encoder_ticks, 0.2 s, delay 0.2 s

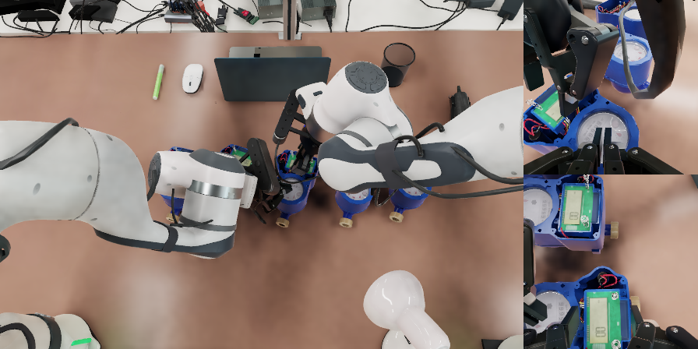R joints 32 25 15 -115 3 153 -30, 443 -20 131, 8 28 -96, 96 -29 0, 57. L joints -52 20 -4 -124 -127 167 141, 367 9 118, 22 -69 -69, -96 -30 0, 4. Camera 10 8 957, 42 7 -90, 5 -100 -5
2409,2328,2223,742,2080,3791,1701,57,1451,2278,2002,637,598,3948,3655,4

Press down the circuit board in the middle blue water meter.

2404,2330,2227,737,2081,3795,1699,58,1451,2290,2001,635,603,3953,3651,4
